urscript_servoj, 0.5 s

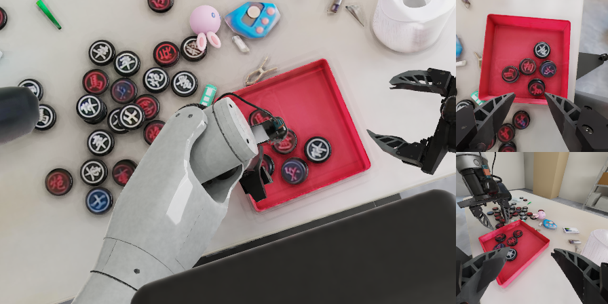R joints -120 -52 82 -69 19 -36 39, 218 -264 127, 57 67 -47, 76 -65 0, 78. L joints 90 -84 -43 -77 48 41 -51, 224 -59 68, 2 -26 -97, -99 -13 2, 53. Camera 86 22 1075, 15 -5 -99, -30 -95 0
servoj([-2.0961, -0.9022, 1.4268, -1.1959, 0.3296, -0.6221, 0.6822]) # right
rq_move(4) # right
servoj([1.5680, -1.4686, -0.7564, -1.3463, 0.8347, 0.7130, -0.8891]) # left
rq_move(84) # left

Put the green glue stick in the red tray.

rq_move(1) # right
servoj([1.5758, -1.4660, -0.7806, -1.3819, 0.8786, 0.7084, -0.9247]) # left
rq_move(81) # left
